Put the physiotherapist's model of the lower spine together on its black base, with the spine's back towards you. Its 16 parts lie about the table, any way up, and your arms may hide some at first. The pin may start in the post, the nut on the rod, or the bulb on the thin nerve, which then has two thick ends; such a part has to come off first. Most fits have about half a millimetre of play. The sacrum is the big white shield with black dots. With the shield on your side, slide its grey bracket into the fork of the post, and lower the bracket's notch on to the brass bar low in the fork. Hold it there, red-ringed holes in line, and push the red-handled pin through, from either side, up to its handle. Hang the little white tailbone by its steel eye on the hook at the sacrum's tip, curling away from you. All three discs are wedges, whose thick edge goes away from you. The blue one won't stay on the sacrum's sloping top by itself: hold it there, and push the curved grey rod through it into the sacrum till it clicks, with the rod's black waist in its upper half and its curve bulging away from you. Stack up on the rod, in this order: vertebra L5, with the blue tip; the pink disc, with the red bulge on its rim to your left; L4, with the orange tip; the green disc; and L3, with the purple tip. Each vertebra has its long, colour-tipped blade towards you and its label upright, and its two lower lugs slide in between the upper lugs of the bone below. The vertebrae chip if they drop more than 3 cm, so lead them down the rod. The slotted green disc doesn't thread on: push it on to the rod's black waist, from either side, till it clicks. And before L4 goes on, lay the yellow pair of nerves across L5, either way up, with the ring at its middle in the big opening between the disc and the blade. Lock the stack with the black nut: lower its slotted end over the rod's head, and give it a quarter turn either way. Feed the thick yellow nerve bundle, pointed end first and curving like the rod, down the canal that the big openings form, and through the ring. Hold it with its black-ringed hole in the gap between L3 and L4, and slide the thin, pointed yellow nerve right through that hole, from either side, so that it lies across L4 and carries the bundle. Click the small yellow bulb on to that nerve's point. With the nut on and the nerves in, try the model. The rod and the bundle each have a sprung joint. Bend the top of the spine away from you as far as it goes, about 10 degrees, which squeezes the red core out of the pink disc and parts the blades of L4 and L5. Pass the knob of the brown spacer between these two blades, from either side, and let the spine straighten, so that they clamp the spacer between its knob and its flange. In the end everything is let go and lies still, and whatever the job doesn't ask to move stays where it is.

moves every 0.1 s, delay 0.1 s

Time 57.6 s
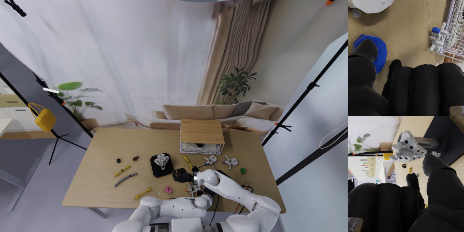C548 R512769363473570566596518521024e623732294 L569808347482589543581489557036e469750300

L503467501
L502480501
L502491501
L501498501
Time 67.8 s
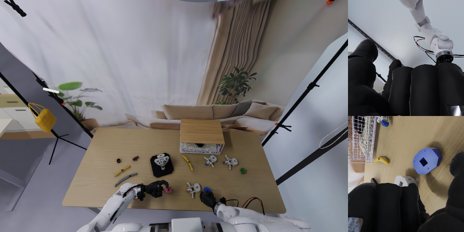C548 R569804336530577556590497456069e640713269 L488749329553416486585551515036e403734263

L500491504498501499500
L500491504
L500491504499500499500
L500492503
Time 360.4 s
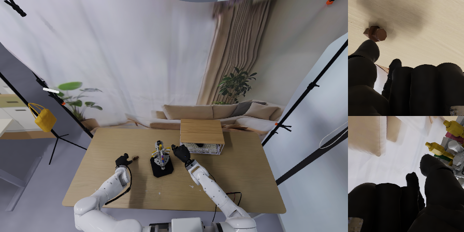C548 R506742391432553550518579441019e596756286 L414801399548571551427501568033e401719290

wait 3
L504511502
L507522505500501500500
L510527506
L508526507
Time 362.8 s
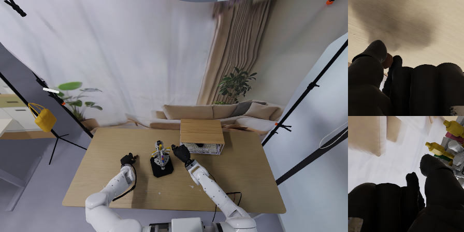C548 R506742391432553550518579441019e596756286 L420806405549572550428501569018e408724296

L502483502
L501493501
hold
hold
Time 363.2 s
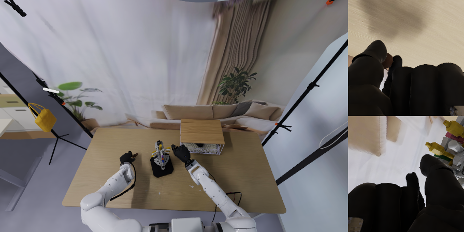C548 R506742391432553550518579441019e596756286 L420802405549571550428501569018e404720294

hold
R503503497496498503509 L507496488502502498490
R507506494492497506509 L514491475504504496490
R507505496495498504505 L512495478502503496490
R508506495494497503500 L514496478502504496490
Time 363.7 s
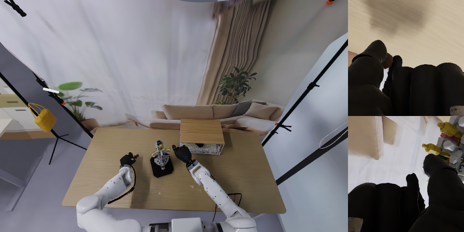C548 R508743390428553544516575436026e598756284 L424800399553568551430501572018e401719289

R509508493492496505500 L517492474504505496490
R512509493491496506500 L518492468504505495490
R507506495494498504500 L513496478502503496490
R508505496495498503500 L514496479503503496490
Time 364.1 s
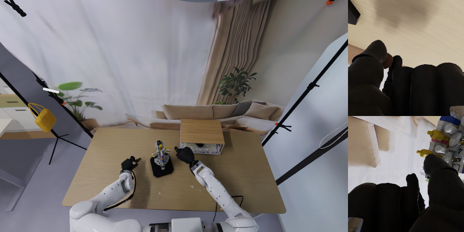C548 R512746387422552535515569429026e601755282 L430796390560562551435500576018e397717283

R508507493492496505500 L518492475505505495490
R512509493491496505500 L521494469504506495490
R508507495494497504500 L514497478502503497490
R508507496494497504500 L517497480502504496490
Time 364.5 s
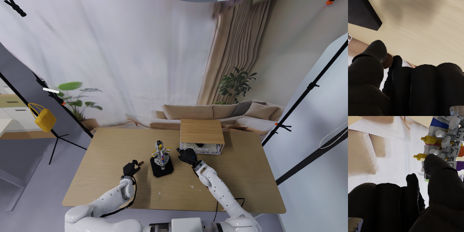C548 R515748385417550524515562423026e603755279 L437793381566555551440499580018e395715279

R509508494492496505500 L522493478504505494490
R512510494491496505500 L526494473504505494490
R508508496494498503500 L518497481502504496490
R508509496494498503500 L520498485503504495490
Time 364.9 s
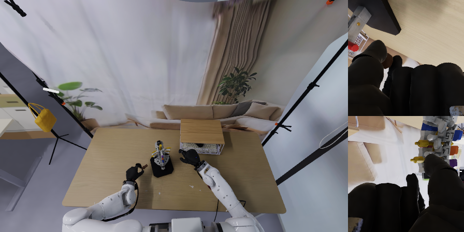C548 R518750382412546515515555418026e605754278 L447790373573547549445498584018e395715276

R509509493491496505500 L526495485505505494490
R512512493490496505500 L534497481504506493490
R509508496494498503500 L523499487502504495490
R508509496494498503500 L524499492503503495490
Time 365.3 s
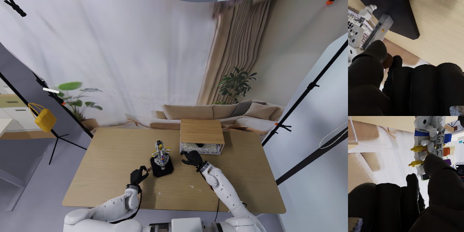C548 R521753380409541505516547413026e608753276 L457788368579539547451497587018e396718277

R509509494492496505500 L531497493505504494490
R512511494491496506500 L538498491504506493490
R509509496494497503500 L523500494502504495490
R508509495493497503500 L523499496503503495490e508515501
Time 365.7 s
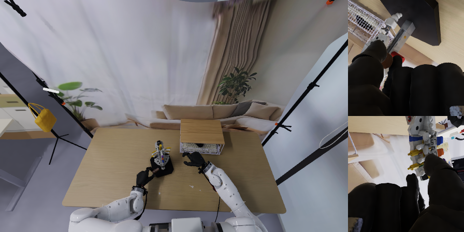C548 R524756377406534496518539410026e610752275 L469786366585529544456495590018e399723279

R509509494491496505500 L529498497504504493490e511519502
R511511494491496505500 L536497496504505491490
R508509496494498503500 L522498498503502495490
R508509495494498503500 L523498498503502495490
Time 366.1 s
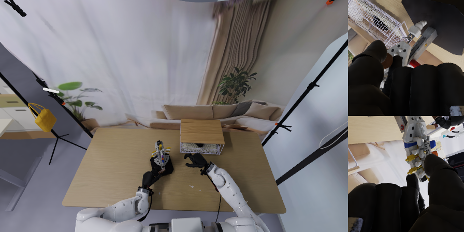C548 R527758375404527488520530407026e612750275 L481785365590519540460493592018e403729281

R509509493492496505500 L529496499505504493490
R512511493490495506500 L536495499505505491490
R508508496493497503500 L522498500503502494490
R507509497494498503500 L523496499503503493490
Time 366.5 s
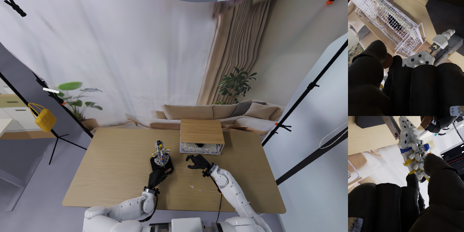C548 R531761373404518480524521405026e613749275 L492783365593507536465491593018e409735284

R508509494492496505500 L529493499504504491490
R510512492491495505500 L535491498504505490490
R507508495494497503500 L521495499503502494490
R504507497496498502500 L518494499503502493490e513513498
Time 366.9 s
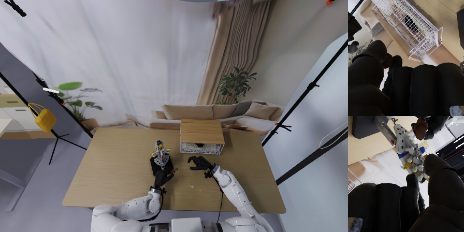C548 R534763370404509473528513405026e614748275 L503779365595495531469489594018e415740287

R503506496496498502500 L519492498503503492490e514514497
R504507497496498502500 L520493497502503492490
R504505497496498501500 L515495498501502494490
R502505498497499500500 L511496499501501495490
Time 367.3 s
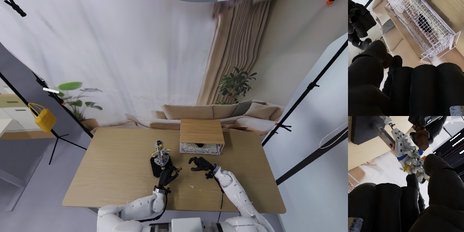C548 R536764369405504470530509405026e615748276 L511776364595484526472489595018e420744287

R501503499 L508496499501501496490
R500503499 L507497499501501497490
R500503499 L507497499501501497490
R500503499 L506497499501501497490e507507494
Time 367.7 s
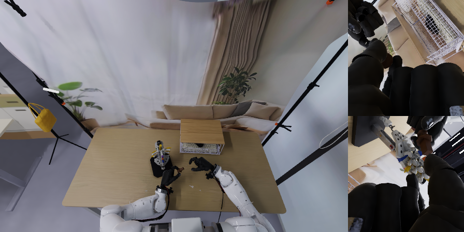C548 R536764369405504470530508405026e615747276 L514774364595479524473488596018e422746287

R500502499 L506497499501501497490e506508493
R500502499 L505498500500500497490
R499502499 L505498499500500497490
R499502499 L503500499
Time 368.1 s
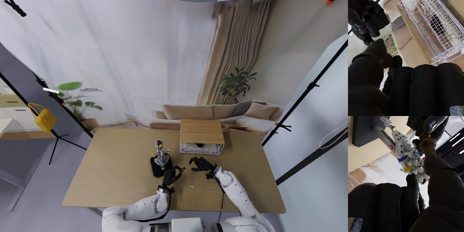C548 R536764369405504470530508405026e615747276 L516772363594474523474488596018e424748286

R499502499
hold
hold
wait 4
R490501497500500501500
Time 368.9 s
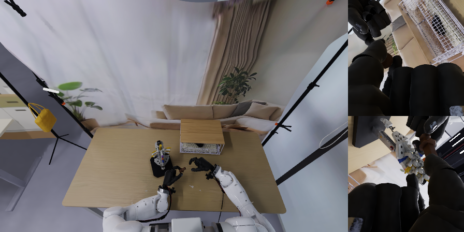C548 R536765369405504470530508405026e615748275 L517773363594474523473488596018e425748286

R480503494500501502500
R484500494
R486499494
R486499496
